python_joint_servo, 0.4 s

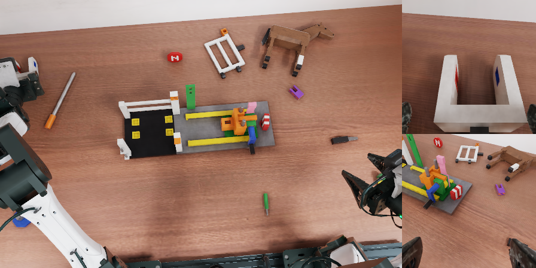R joints -66 61 43 -79 -64 -97, 191 -302 219, 80 41 -44, 46 -89 0, 69. L joints 32 142 94 18 20 13, 568 542 42, 86 14 -48, 15 -99 -1, 88. Camera 49 61 910, 33 -4 -94, -8 -100 1
right.servo_j([-1.158, 1.071, 0.759, -1.377, -1.120, -1.691])
right.gripper.move(0.069)
left.servo_j([0.563, 2.487, 1.638, 0.318, 0.356, 0.222])
left.gripper.move(0.088)

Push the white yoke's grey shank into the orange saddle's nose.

left.servo_j([0.546, 2.489, 1.634, 0.316, 0.331, 0.195])
left.gripper.move(0.076)
